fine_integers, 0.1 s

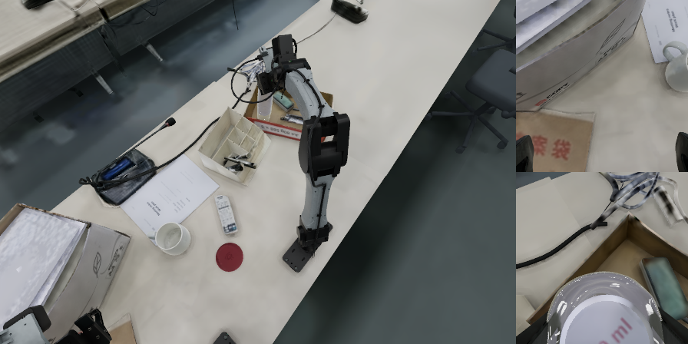R 450 -529 200, 61 -26 -75, -39 -92 -1, 57. L 246 275 294, 58 -10 -81, -17 -99 0, 91. Camera 40 -7 830, 28 -34 -90, -75 -66 1
45049,-52918,20006,27585,-5694,10466,5650,24558,27506,29442,29341,-2528,9456,9130

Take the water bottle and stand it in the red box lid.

44975,-52942,19507,27677,-5729,10270,1643,24637,27508,29391,29289,-2537,9429,9196
